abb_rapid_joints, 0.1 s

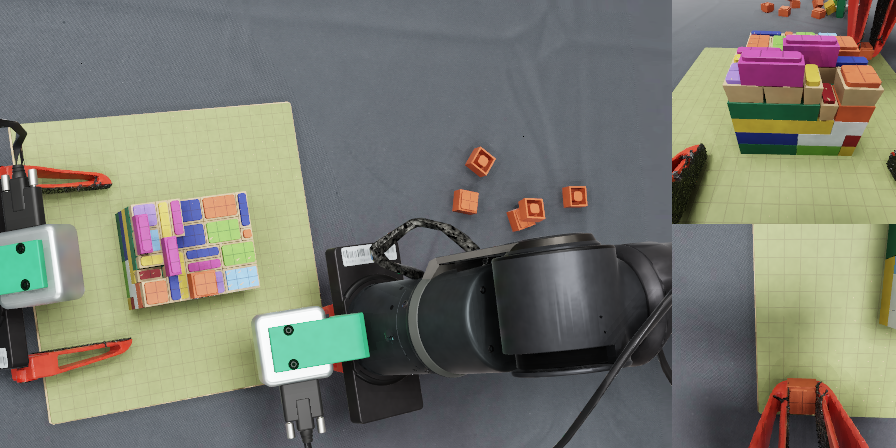R joints 12 149 -55 -29 -80 -2, 303 -88 21, -2 21 -98, 99 12 0, 14. L joints 4 139 -81 -53 17 100, 356 57 9, 10 -93 -34, -99 -11 0, 98. Camera 303 190 704, 10 -39 -91, -5 -92 39
T_ROB_R: MoveAbsJ [11.7,149.1,-55.2,-29.3,-79.8,-2.2], vmax, fine, tool0;
T_ROB_R: g_MoveTo 14.3;
T_ROB_L: MoveAbsJ [3.6,139.2,-81.1,-52.7,17.0,100.0], vmax, fine, tool0;
T_ROB_L: g_MoveTo 98.0;

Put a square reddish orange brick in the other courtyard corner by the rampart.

T_ROB_R: MoveAbsJ [13.8,149.1,-53.9,-28.1,-80.5,-0.9], vmax, fine, tool0;
T_ROB_R: g_MoveTo 0.0;
T_ROB_L: MoveAbsJ [4.2,139.2,-81.4,-51.5,16.6,99.3], vmax, fine, tool0;
